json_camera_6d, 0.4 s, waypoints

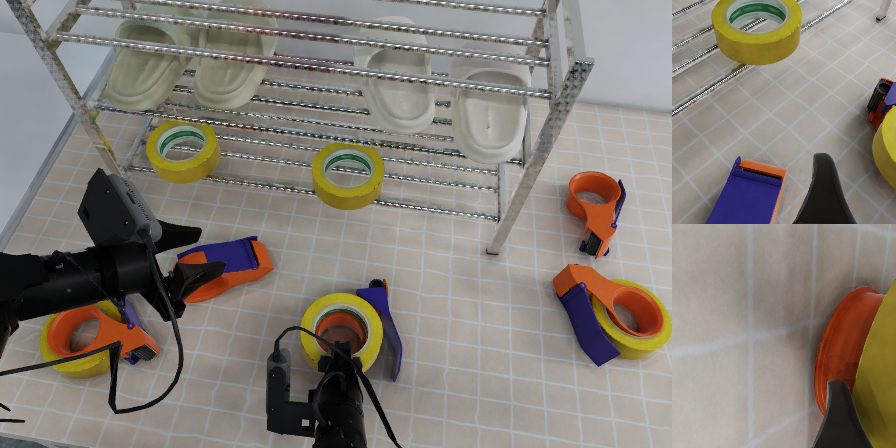R 1 199 728, -2 -27 96, 6 -96 -27, 43. L -159 34 617, 69 -13 71, 58 68 -44, 51. Camera 768, 0 -55 -84
{"right": {"position": [0.001, 0.199, 0.728], "rotation": [-0.998, -0.051, -0.036, 0.058, -0.962, -0.267], "gripper": 0.043}, "left": {"position": [-0.159, 0.034, 0.617], "rotation": [0.430, -0.719, -0.546, 0.584, 0.683, -0.438], "gripper": 0.051}}

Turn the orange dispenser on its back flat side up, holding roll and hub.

{"right": {"position": [0.009, 0.210, 0.713], "rotation": [-0.998, -0.055, -0.004, 0.054, -0.964, -0.259], "gripper": 0.063}, "left": {"position": [-0.161, 0.032, 0.618], "rotation": [0.430, -0.718, -0.547, 0.588, 0.683, -0.434], "gripper": 0.050}}
